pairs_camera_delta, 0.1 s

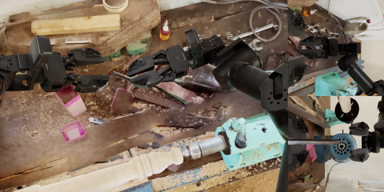R -32 -56 944, -95 32 0, -30 -89 33, 12. L -106 -70 841, 84 -10 53, 31 89 -32, 40. Camera 1121, 0 -33 -94

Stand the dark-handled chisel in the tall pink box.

R: position x=-5 y=-1 z=-4 rotation rx=+0.4 ry=-1.2 rz=+0.5 grip=-12 | L: position x=+0 y=+0 z=+0 grip=-1
